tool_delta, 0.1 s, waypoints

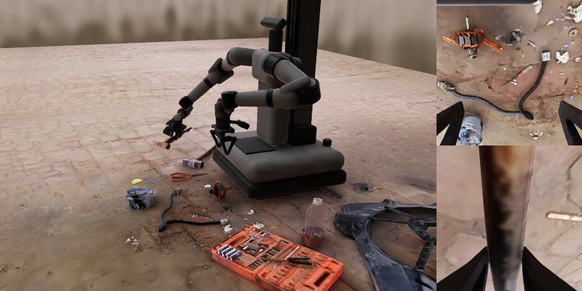R -253 792 2310, -22 93 28, -86 -32 40, 31. L 20 604 1623, 2 100 0, 35 -1 -94, 89. Camera 882, 0 34 94, 100 0 0

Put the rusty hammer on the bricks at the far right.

R457537526497500499469 L500500500500500500499
